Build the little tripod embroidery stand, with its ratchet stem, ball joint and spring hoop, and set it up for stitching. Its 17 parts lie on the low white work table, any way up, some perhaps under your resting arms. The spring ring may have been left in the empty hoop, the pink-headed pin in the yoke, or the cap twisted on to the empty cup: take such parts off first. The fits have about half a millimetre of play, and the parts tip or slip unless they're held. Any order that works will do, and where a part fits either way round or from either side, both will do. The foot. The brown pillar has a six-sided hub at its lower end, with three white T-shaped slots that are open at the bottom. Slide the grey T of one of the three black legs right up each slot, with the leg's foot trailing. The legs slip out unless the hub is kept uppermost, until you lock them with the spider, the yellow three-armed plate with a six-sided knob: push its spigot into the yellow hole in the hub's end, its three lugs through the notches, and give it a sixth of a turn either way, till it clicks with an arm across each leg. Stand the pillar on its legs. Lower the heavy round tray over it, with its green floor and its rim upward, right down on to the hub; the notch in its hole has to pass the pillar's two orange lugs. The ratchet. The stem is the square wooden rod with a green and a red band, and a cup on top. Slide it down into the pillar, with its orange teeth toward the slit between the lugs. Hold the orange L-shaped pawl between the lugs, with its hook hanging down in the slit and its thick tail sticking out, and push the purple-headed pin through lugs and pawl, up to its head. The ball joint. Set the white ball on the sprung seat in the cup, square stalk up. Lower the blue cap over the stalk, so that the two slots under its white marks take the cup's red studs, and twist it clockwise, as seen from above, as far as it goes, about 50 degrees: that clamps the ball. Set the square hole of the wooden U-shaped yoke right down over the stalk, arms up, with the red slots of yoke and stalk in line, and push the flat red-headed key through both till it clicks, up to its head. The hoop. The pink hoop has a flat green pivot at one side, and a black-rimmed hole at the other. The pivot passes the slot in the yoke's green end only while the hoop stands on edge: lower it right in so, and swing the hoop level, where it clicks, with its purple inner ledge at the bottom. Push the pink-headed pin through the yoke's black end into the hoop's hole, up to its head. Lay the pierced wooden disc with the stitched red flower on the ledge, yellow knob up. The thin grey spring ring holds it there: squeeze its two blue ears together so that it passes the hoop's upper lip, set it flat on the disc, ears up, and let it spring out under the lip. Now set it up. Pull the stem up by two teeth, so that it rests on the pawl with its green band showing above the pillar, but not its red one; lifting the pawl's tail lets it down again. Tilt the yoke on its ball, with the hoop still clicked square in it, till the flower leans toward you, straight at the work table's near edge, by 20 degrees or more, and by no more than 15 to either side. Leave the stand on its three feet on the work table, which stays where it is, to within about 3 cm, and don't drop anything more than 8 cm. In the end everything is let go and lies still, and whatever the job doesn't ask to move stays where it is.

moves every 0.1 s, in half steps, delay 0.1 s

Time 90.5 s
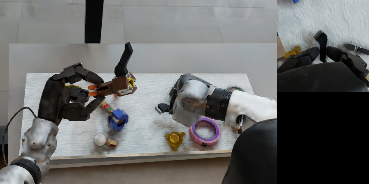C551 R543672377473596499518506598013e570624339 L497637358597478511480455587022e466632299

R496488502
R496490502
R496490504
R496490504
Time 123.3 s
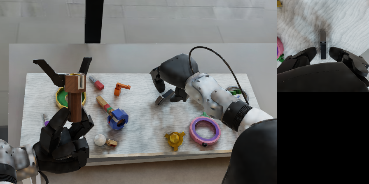C551 R540676391498600497428500569026e579636337 L486637344529408526575539554022e467639293

R500510500
R500510500
R500506500
R500504498
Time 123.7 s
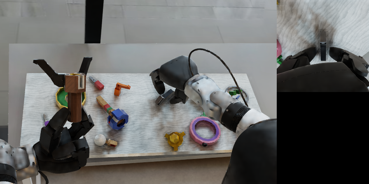C551 R540678391498600497428500569026e578637336 L486637344529408526575539554022e467639293

R498502498498500500476
R498502500498500500476
R500500500498500500486
R500500500500500498493
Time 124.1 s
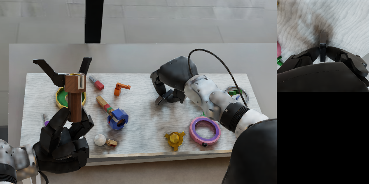C551 R540678391498600497428501569010e578637336 L486637344529408526575539554022e467639293

R500500498500500500493
R500500500500500500493
R498494500
R500488500
